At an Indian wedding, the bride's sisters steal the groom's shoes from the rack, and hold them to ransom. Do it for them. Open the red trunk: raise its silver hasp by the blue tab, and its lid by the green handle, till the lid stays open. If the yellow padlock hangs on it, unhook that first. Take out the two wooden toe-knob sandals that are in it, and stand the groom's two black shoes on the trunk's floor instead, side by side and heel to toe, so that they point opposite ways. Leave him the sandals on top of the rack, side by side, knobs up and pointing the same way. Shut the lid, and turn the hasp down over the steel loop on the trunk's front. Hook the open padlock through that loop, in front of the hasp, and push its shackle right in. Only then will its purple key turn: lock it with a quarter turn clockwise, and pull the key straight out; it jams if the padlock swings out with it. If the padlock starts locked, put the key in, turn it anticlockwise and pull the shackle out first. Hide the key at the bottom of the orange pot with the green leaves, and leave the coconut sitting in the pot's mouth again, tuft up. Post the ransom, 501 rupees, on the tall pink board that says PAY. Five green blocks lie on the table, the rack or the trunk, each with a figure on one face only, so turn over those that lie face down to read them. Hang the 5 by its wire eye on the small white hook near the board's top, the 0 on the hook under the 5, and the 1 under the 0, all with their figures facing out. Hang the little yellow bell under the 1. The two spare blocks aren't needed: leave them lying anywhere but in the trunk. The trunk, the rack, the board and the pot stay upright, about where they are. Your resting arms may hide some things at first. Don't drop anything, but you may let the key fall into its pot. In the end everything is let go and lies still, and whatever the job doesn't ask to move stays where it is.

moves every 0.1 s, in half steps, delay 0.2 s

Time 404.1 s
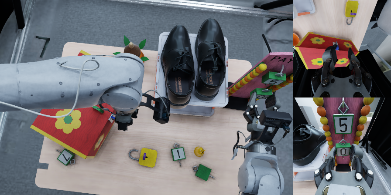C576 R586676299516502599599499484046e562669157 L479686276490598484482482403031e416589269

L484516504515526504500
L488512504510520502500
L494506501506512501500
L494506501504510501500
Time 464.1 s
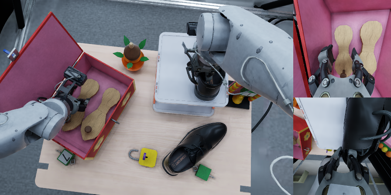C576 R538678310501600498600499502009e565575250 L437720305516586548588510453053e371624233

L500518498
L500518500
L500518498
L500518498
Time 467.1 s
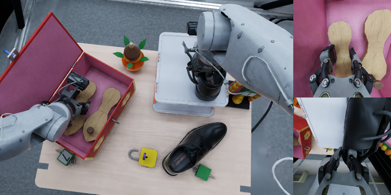C576 R538673310501600497600499502008e566572248 L436722303515588546588510453044e372625233

R493500428496504499493e541478474 L503414510504500499482
R498498458e530490485 L503442510
R494500456 L506444511
R493502440502504500493 L507434507
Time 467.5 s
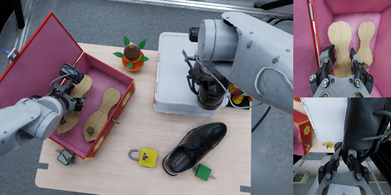C576 R538671299502600497600498498008e571566243 L436706304515588546588510453044e368617231

R491504423 L508418513504502497490
R493502424500504500493 L535438519506514497490e503500504
R495502424500506500493 L560460523508522499490e515520520
R495502424498504498493 L574474523506524499490
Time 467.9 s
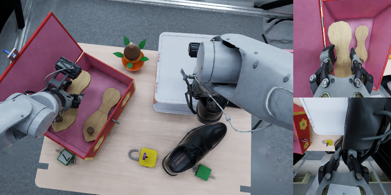C576 R537672287502600498600498495008e576563239 L439696305517587546586510450044e368616231

R495500424498504498493 L572478524506524499490
R497500428500506498493 L573476528508524499490
R499500427502506498493 L573478526506524499490
R499500452 L545482520504516499490
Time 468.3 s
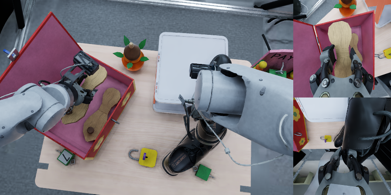C576 R536672272504600498599496490008e581560234 L454692308525586545576511436044e372619237

R505502453500506500493e491472477 L545482520506516501490
R514504443500510498493e490466471 L558482522506520501490
R526506429499512492493 L576476523506524499490
R516504455499508494493 L545482520506514499490
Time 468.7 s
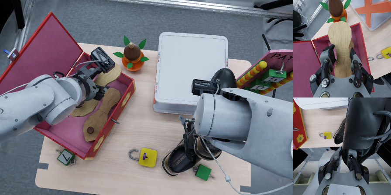C576 R537672261504600498599496485008e583557229 L465691311531585542566513426044e377622243

R528510468497510496493e489480483 L545482520506516499490e527516520
R545518473499518496493e487476480 L560482522506522501490e536518527
R562522467499522492493 L576476523506524499490
R539516478497514494493 L547480517504514499490
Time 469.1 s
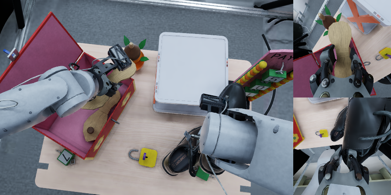C576 R542674254507600497597493476008e583554226 L476688314536584540554515417044e384624248

R532530485496508501493e490496503 L545480520506514499490
R537546490498506502493e494506513 L560482522506520501490
R553556486496508499493 L576478523506524499490
R530540485496506501493 L549482519506516499490
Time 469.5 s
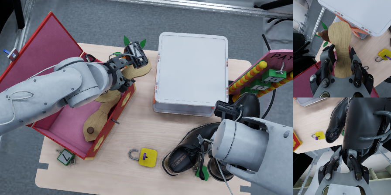C576 R550680251507600497595492469008e583553225 L488686316541584536542517411044e391625254

R528542486498506502493 L547484519506514501490
R532550487501506506493 L559486520507520503490
R541562478499506506493 L576482521506524501490e563508527
R528542482498504502493 L549486519504514499490e543508516
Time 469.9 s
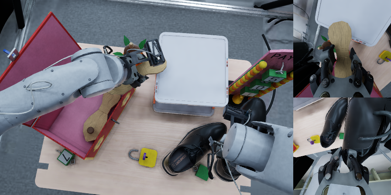C576 R556689250505600497594495465008e586557227 L499685319545583532529520407044e400626259

R528542482498506502493 L549486517504514499490
R532552485501506506493 L561488519506520501490
R541562478501506506493 L578482521508524501490
R530542481 L549486517504514501490
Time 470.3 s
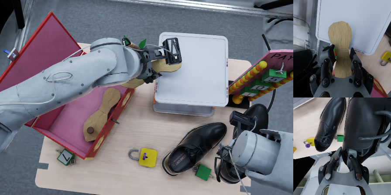C576 R561698247501600498593498463008e591563229 L511684321548583528516523404044e410626263

R514518488 L547486517504514501490
R503504495 L561486519506520501490
L578482519508522501490
L551484515506514501490e553496506
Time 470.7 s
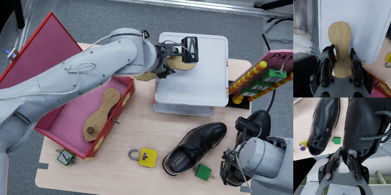C576 R565703245500600498592500462008e594567230 L522683324550583523502526403044e422624267

L549484515504514501490e557494502
L559486516504518501490
L567482514506518499490
L551484515506514501490
